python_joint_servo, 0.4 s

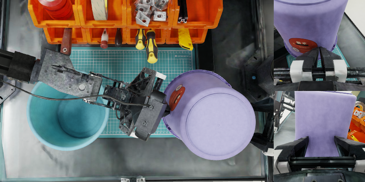R joints 92 -9 65 -82 95 121, -148 -270 199, 13 99 -2, 90 -11 43, 61. L joints -14 12 7 10 22 8, -122 -79 201, -14 -76 -64, -89 38 -26, 0. Camera -181 4 782, 18 -3 -98, -1 -100 2
right.servo_j([1.598, -0.153, 1.143, -1.423, 1.661, 2.119])
right.gripper.move(0.061)
left.servo_j([-0.243, 0.201, 0.117, 0.171, 0.376, 0.144])
left.gripper.move(0.000)

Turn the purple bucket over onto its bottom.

right.servo_j([1.565, -0.128, 1.133, -1.423, 1.662, 1.370])
right.gripper.move(0.060)
left.servo_j([-0.241, 0.162, 0.104, 0.224, 0.351, 0.928])
